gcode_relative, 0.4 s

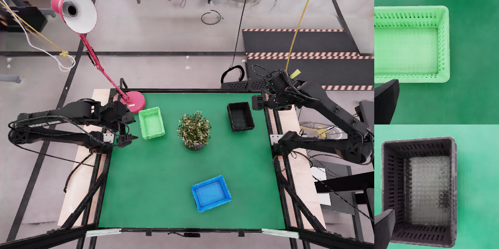R 160 -325 190, 31 23 -92, 10 -97 -21, 78. L 42 256 190, 13 -47 -88, -97 -26 0, 78. Camera -251 7 922, 40 2 -92, 1 -100 -1

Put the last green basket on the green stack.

M2
